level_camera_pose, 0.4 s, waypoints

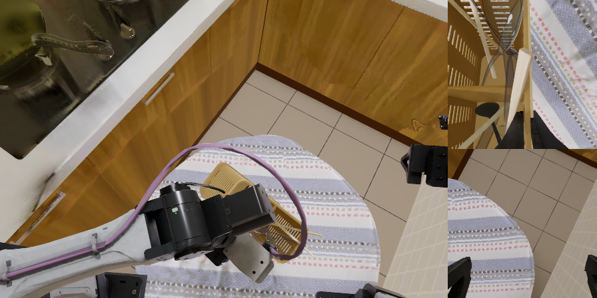R 393 552 211, 6 89 45, 100 -2 -9, 90. L 28 613 95, 32 94 11, -61 30 -73, 4. Camera 854, 0 92 40, 100 0 0
R598638303506589545600498491090 L507653274532594511439530427004

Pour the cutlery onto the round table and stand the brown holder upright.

L506657273517598513412521456000
